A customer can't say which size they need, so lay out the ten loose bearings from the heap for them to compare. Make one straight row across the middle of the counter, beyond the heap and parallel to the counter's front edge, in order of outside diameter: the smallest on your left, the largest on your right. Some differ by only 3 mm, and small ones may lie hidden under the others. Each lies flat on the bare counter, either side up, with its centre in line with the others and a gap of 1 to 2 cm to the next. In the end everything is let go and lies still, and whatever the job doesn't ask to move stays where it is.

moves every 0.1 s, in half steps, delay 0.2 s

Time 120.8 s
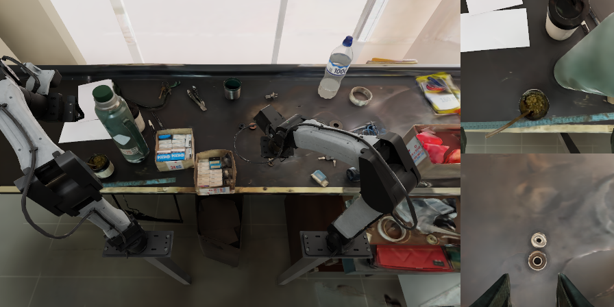C558 R537692367500593536600499501034 L386638364501589546600498502098

R503480504507504499500
R501488503505502498500
R500494504
R498494504
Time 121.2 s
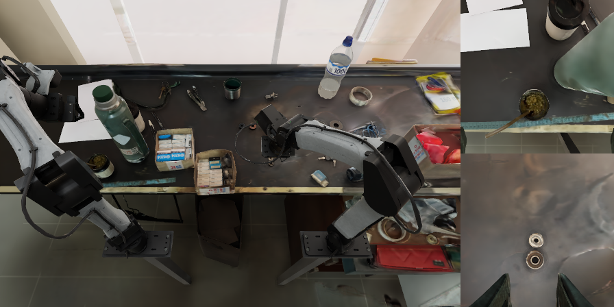C558 R538690367501592539600499499034 L386638364501589546600498502098

R499496502
R496496503
R497496501
R497496501
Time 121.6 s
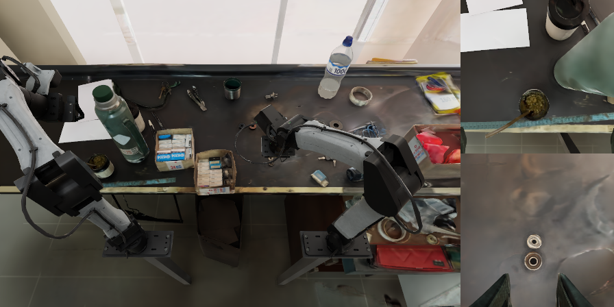C558 R538689367502592540600498499034 L386638364501589546600498502098

R497496501
R497498501
R496498503
R496498503
R498498504
R499498502
R501514507
R504530513
R508556520
R516582513493500496500
R522586500488500492500
R521584490487498491500
